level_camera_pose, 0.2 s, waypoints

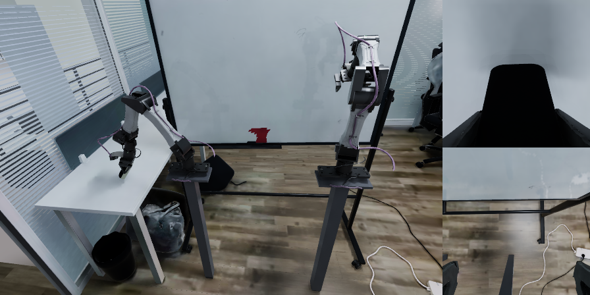R 564 381 1053, 8 88 47, 99 -1 -16, 90. L -618 749 1054, -40 91 -8, -11 4 99, 54. Camera 833, -5 53 85, 100 9 0
R641595513508588547599499484090 L345687513460591492489504599054

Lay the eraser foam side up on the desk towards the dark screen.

L334687515431572489485501599047
